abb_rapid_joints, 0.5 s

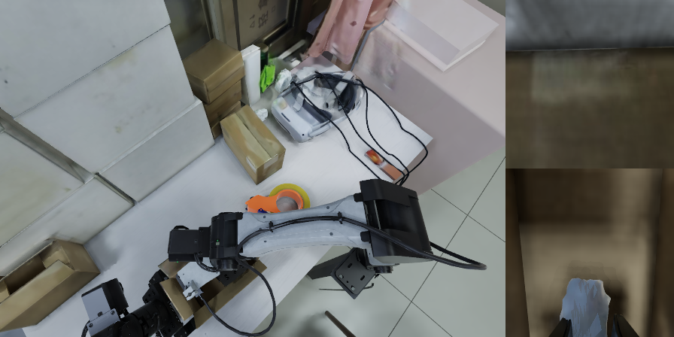R joints 48 107 78 -53 -7 -37, 238 11 64, 1 19 -98, 100 -8 -1, 21. L joints -13 94 48 -36 45 -102, 243 100 56, -6 -71 -70, 100 -9 0, 95. Camera 145 -5 750, 30 -28 -91, -69 -73 0
T_ROB_R: MoveAbsJ [47.8,106.8,77.9,-52.7,-7.1,-37.2], vmax, fine, tool0;
T_ROB_R: g_MoveTo 20.7;
T_ROB_L: MoveAbsJ [-13.2,93.7,47.7,-36.0,45.0,-101.8], vmax, fine, tool0;
T_ROB_L: g_MoveTo 95.2;

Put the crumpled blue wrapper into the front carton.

T_ROB_R: MoveAbsJ [47.8,106.8,77.9,-52.5,-7.2,-37.3], vmax, fine, tool0;
T_ROB_R: g_MoveTo 37.8;
T_ROB_L: MoveAbsJ [-13.2,93.6,47.7,-36.6,44.3,-101.4], vmax, fine, tool0;
T_ROB_L: g_MoveTo 88.1;
